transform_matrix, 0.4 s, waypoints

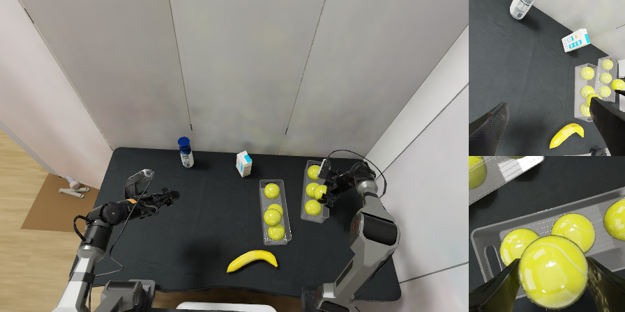R 388 -355 100, 13 26 -96, 91 -42 1, 64. L 260 217 260, 54 -43 -73, 15 -80 58, 92. Camera -91 0 1060, 55 0 -83, 4 -100 2
right matrix: 0.394 0.909 0.133 0.388 0.870 -0.416 0.264 -0.355 0.295 0.011 -0.955 0.100; gripper: 0.064
left matrix: 0.829 0.149 0.539 0.260 0.422 -0.799 -0.428 0.217 0.367 0.582 -0.725 0.260; gripper: 0.092

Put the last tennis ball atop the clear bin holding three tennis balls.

right matrix: 0.405 0.903 0.142 0.387 0.861 -0.429 0.273 -0.352 0.308 0.012 -0.951 0.094; gripper: 0.049
left matrix: 0.829 0.148 0.539 0.260 0.422 -0.799 -0.428 0.217 0.368 0.582 -0.725 0.260
